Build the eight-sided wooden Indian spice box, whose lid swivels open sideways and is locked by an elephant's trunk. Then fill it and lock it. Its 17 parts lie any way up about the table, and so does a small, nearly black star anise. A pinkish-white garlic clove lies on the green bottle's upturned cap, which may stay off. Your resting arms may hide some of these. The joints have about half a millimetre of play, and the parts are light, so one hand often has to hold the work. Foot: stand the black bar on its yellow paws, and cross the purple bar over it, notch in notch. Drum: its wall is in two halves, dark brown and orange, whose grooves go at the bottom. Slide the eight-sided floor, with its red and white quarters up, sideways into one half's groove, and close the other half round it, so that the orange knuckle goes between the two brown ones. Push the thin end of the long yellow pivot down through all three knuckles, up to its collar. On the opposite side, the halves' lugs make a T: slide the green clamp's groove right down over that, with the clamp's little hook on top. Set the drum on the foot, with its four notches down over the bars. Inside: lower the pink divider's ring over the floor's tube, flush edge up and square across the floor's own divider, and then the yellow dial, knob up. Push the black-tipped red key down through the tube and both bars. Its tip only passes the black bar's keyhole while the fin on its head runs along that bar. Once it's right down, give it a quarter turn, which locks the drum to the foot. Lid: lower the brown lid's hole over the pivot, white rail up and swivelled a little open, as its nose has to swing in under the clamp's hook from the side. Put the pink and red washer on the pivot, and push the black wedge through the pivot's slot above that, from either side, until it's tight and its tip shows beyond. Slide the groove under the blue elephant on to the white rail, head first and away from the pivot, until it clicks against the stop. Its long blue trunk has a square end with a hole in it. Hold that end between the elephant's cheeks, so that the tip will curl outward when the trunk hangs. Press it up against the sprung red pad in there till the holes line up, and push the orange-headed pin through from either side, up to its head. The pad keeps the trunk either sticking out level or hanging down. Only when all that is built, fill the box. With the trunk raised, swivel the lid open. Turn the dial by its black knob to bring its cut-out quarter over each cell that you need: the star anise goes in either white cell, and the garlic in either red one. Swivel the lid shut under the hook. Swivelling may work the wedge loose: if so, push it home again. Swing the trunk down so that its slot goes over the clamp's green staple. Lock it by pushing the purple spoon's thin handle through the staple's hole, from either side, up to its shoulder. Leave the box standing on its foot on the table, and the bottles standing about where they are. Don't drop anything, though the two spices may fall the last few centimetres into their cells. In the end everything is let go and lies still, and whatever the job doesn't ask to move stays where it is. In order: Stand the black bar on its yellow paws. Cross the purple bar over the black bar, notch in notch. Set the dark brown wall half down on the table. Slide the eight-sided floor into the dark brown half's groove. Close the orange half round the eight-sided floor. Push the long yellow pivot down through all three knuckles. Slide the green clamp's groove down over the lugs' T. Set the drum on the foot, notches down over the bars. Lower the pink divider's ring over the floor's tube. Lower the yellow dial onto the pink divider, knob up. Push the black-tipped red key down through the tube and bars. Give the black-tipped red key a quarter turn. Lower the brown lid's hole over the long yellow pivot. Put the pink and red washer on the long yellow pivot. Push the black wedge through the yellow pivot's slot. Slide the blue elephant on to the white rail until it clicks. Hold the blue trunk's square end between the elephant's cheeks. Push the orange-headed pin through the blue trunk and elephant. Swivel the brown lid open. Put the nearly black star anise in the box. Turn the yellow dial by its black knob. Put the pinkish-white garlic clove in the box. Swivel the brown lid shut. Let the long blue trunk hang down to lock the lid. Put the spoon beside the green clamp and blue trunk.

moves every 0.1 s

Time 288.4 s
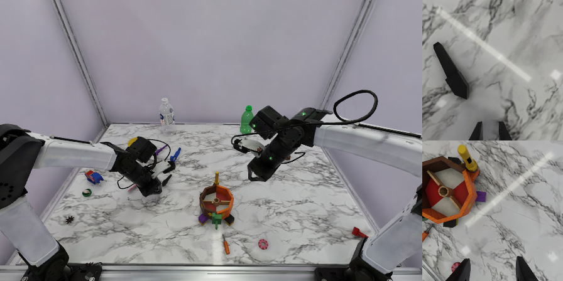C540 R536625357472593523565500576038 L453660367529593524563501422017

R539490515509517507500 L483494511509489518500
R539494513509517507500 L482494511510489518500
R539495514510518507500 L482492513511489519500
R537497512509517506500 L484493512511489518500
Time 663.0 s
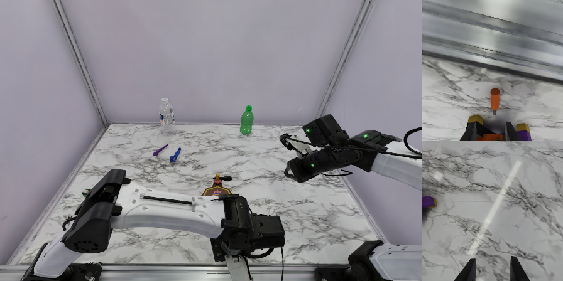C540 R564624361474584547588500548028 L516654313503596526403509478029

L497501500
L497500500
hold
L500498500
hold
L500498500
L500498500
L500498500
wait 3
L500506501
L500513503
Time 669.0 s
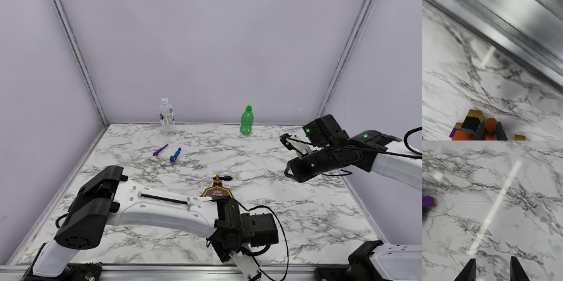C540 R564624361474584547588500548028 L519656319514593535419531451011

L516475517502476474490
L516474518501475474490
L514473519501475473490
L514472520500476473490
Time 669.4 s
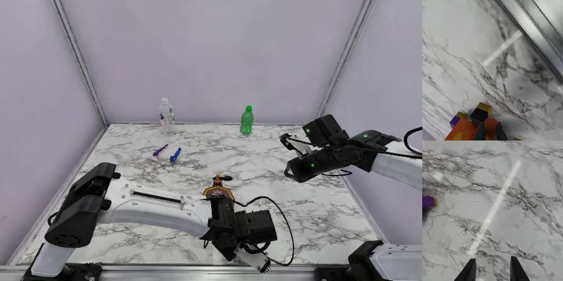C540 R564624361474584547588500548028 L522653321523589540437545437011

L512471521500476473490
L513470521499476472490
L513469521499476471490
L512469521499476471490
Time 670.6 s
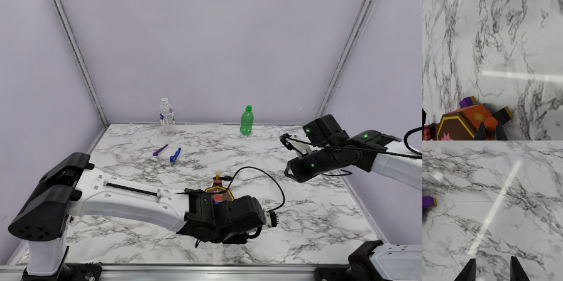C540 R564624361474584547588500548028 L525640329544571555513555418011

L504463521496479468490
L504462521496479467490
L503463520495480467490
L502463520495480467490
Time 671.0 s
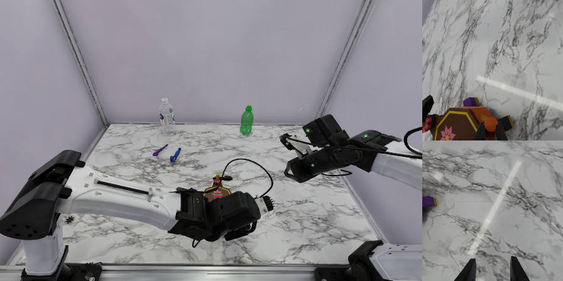C540 R564624361474584547588500548028 L525635332549564559537546420011

L501463520494480467490
L500463520494481466490
L498464519494481466490
L497465519494481466490
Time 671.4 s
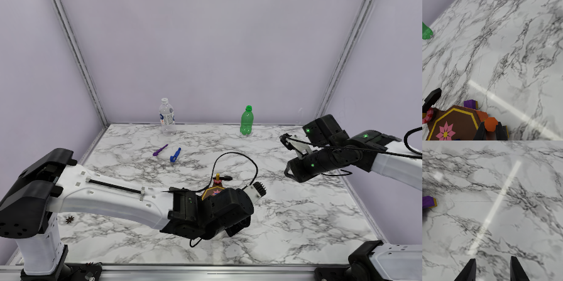C540 R564624361474584547588500548028 L524631335553556564558531425011

L496464519494482466490
L496464519494482465490
L494464519494483465490
L493464518494483465490
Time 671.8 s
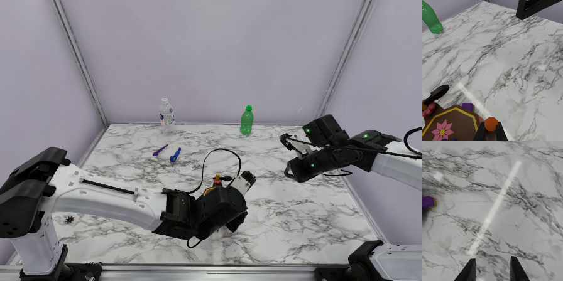C540 R564624361474584547588500548028 L523627337555548568573511433011

L492464518493484465490
L491465517493484464490
R487498503499501507500 L489465517493484464490
R475496507499503515500 L488465517493485464490
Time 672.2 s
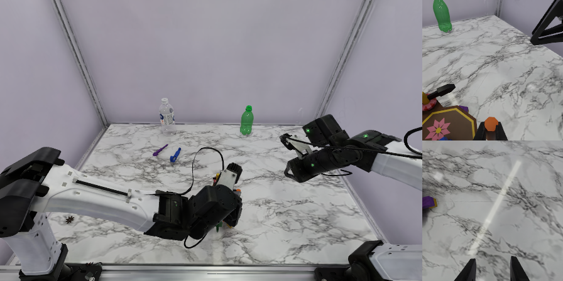C540 R563624361473584547588502547028 L520624339557539572581488443011

R464493510498504522500 L487465516493485464490
R456490512498504526500 L486465516493486464490
R453489511496504528500 L484465516493486464490
R451488509496503529500 L483466515493487464490
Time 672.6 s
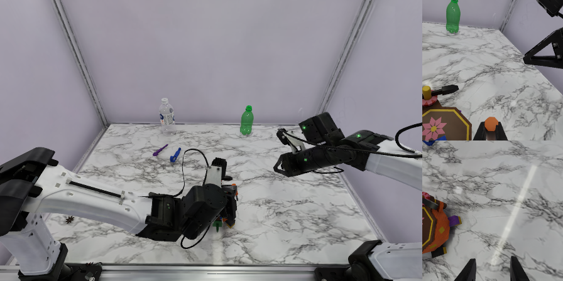C540 R554622364458578546588522542028 L517620341557531576581463454011

R451486508494502530500 L482466515492487464490
R451484506494501530500 L481467515492488463490
R452482504493500530500 L481468514492489463490
R452481502492498530500 L479469514493489464490
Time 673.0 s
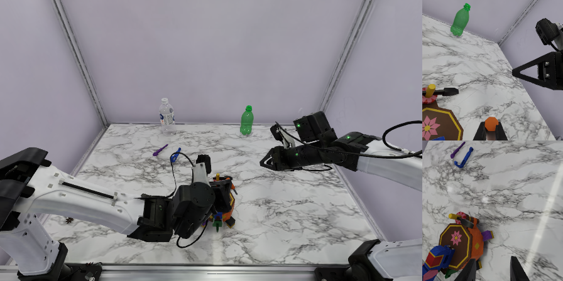C540 R542619365441568543580547536028 L513616343556522580572440466011

R453479499491497530500 L479470513493489464490
R454478498490496529500 L478469512493490464490
R455477494489494529500 L476470512493490463490
R456476492489493528500 L475470511493491463490
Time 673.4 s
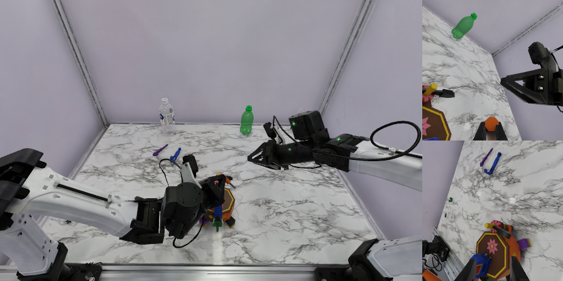C540 R531614365425555536565569531028 L509613344554514583557421476011

R458475489488491527500 L474471511493491463490
R460474487487490527500 L474471510493492464490
R462474484487489526500 L473472510493492464490
R464474481486487525500 L472473510493493464490
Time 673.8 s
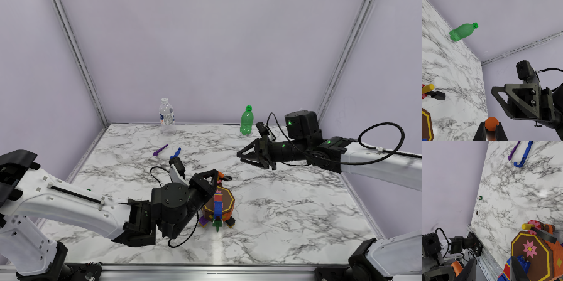C540 R522609363412540525546586524028 L503609345551506586534407486011

R467474478486486523500 L471475509493493464490
R469473476485484522500 L470477509493494464490
R473475474486483520500 L471477508494495465490
R477479474487484517500 L472478508494495468490
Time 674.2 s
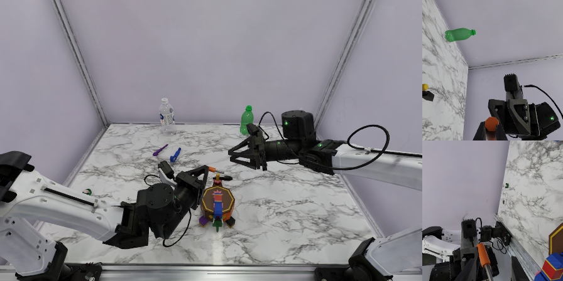C540 R514603357404525510526595514028 L497607346548499588509401494011

R482483476489485514500 L476480507496496472490
R483487480492488511500 L481482505497497478490
R484490485495490508500 L486486505499498485490
R485493487496492506500 L489489505500498490490
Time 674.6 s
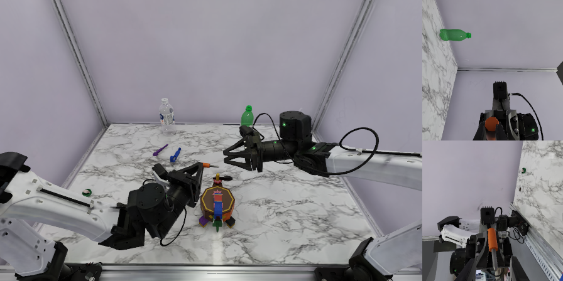C540 R510601353401517499516598507028 L494604347545496589494400498011

R486495489497493505500 L491490505501499492490
R487495491498494504500 L491491505501499493490
R487495491499495504500 L491491504501499494490
R488495492500495504500 L493492503501499495490
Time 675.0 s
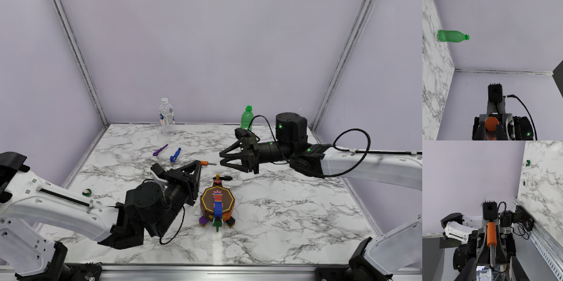C540 R507601351401514495514599503028 L492603348543494590490401498011

R490494493501496503500 L497493501501500496490
R493494495502497503500 L499497500
R495495496502497502500
R495495497502497502500 L501502500
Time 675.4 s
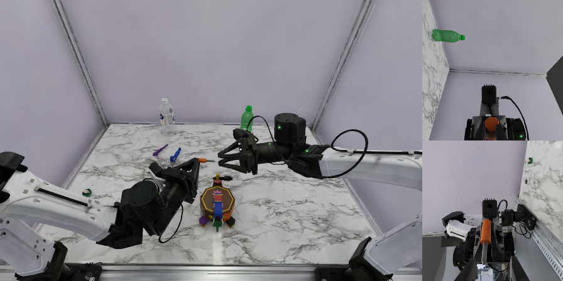C540 R507600351401514494513599503028 L491602348543491590486401497011

R495495497502497502500 L501502500
R495495497502497502500 L502502500
R495495497502498502500 L502502500
R496494498502498502500 L502502500
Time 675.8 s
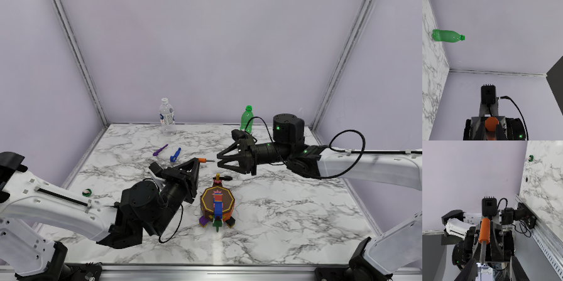C540 R506601350401513492513599503028 L491602348543491590486401497011

R498493499 L502502500
R499494501 L502502500
R499495502 L502502500
R500497502 L502502500
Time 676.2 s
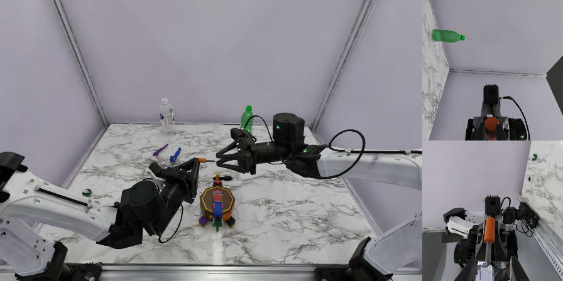C540 R505599350401512491511599505028 L491602348543491590486401497011

L501501500
L501502500
hold
R493501500500501499500
R487501499
R485501500501502498500
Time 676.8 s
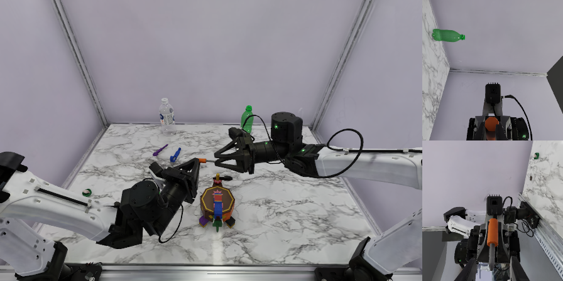C540 R503599349401512490511599505028 L491602348543492590487401497011

R485502500
R489502503500503498500
R490504505500504498500
R491505505500504498500
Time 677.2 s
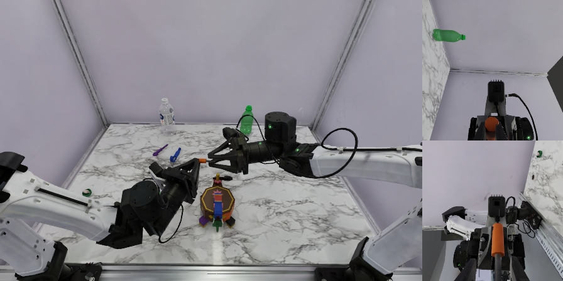C540 R499598348401512489511599506028 L491602348543492590487401497011

R490506504500503498500
R490504504500503499500
R492502504500503499500
R496501504500504499500
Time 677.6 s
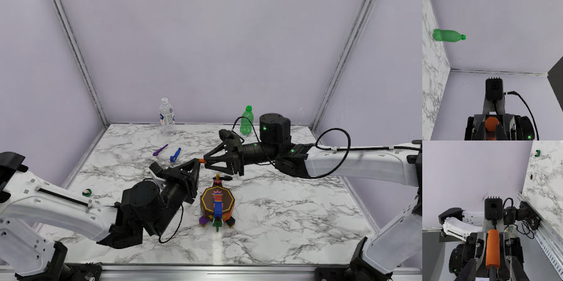C540 R497600348401513489512599506028 L492602348543492590487401497011

R498500504501503500500
R499499504501503500500
R499499504501503500500
R499499504500503500500
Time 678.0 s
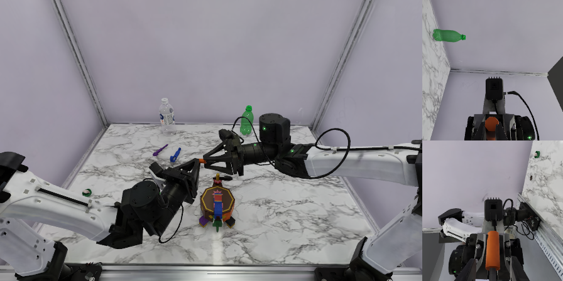C540 R497600348401513490513599506028 L492602348543492590487401497011

R499499503
R499499502
hold
hold
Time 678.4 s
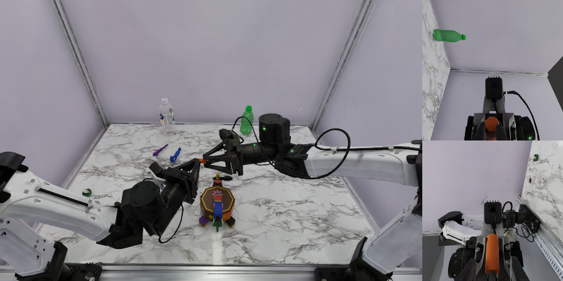C540 R497600349401513492513599505028 L492602348543492590487401497011

hold
R500499500501500500478
R500500499500500500478
R500500499500500500488
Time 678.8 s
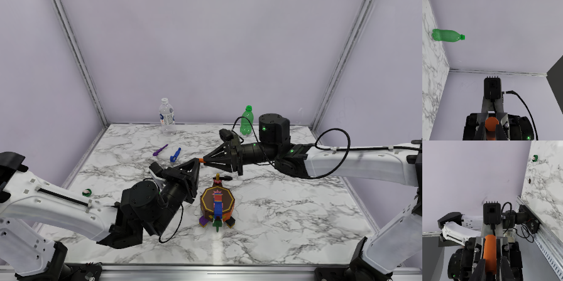C540 R497600349401514492513599505011 L491602348543491590487401497011

hold
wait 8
L500501500500500501522
L501501500500500501522
L501500500500500501519
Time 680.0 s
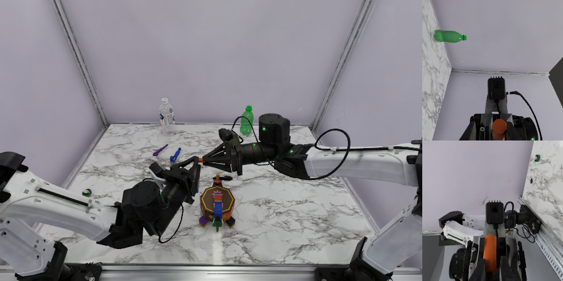C540 R496599348401513492512599506011 L492603348543493590489401497031

R502501501 L500498499
R503503502 L500496499
R503503502 L500496500
R502503501 L500496498
R502503500 L500497496
R501503500 L498497492
R501503500 L495498487
R515503494503498499490 L491499481
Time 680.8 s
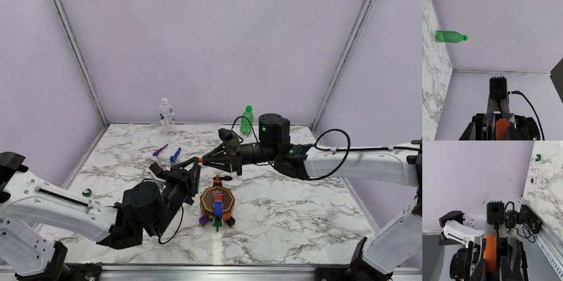C540 R496600348401513492512599506011 L492603347543493590490401497031

R529503489507496500490 L487499477
R533502487508496501490 L486497479
R537503481511494502490 L487494487500499496500
R536509476511491502490 L489492495500498496500
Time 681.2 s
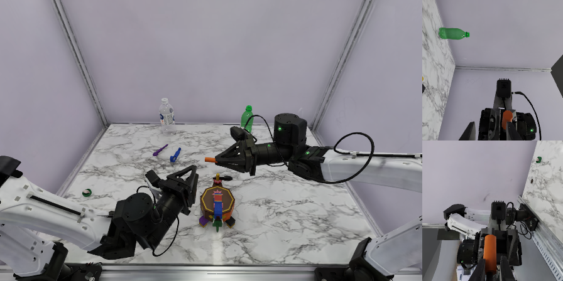C540 R506597346401511492510599514011 L490604341545493589491400497031

R538517472512490501490 L491493498500498496500
R537524473512490502490 L493494497500498496500
R534530473513489503490 L494494497500499497500
R530535475513489503490 L494494497500499497500
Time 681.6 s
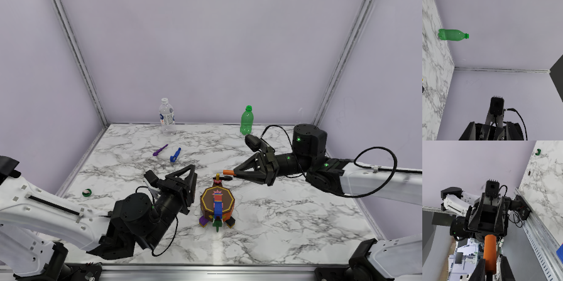C540 R518603339401510487507597523011 L489604341544493590490401497031

R525539478512490503490 L494495498500499497500
R521538480513491504490 L496496498
R519537481513492505490 L499499499
R513540485511493505490
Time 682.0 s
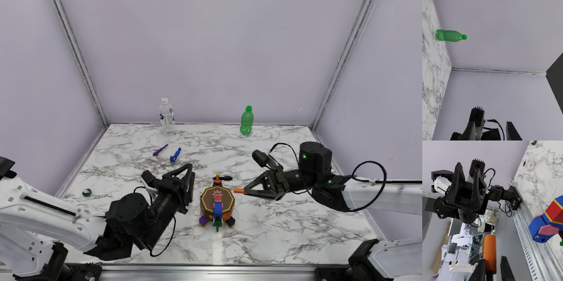C540 R524615334402510482504595531011 L488602341543492590487401497031

R508543490508494504490
R504538493506495503490
R504532493506497503490
R505524492507498504490
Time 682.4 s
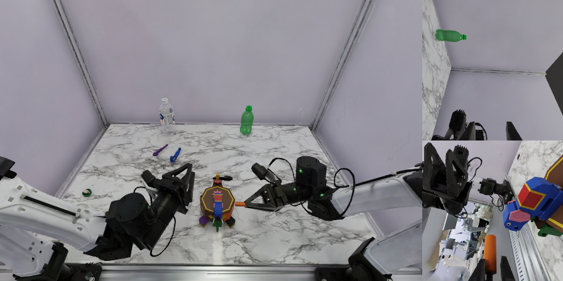C540 R526627332403510480503594533011 L488602341543492590487401497031

R505522491506498504490
R504517493504498503490
R503513494504498502490
R503511494504498502490
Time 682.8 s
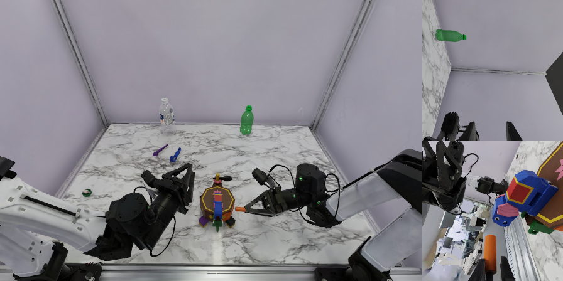C540 R526631332402508480500593536011 L488602341543492590487401497031

R504514493502498501490
R504517492
R503514492
R501511493
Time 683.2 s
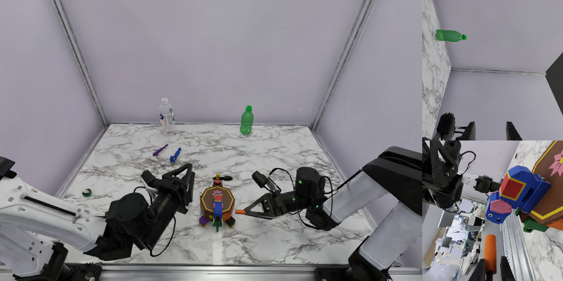C540 R526634331402508480500593537011 L488602341543492590487401497031

R498510494
R496511494
R497510494
R498507495
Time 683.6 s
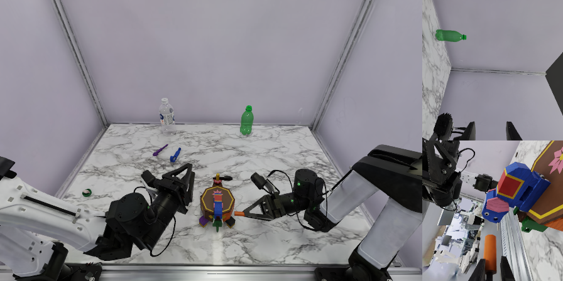C540 R526636331403508479499593538011 L488602341543492590487401497031

R500506496
R500506497
R500506496
R501507496
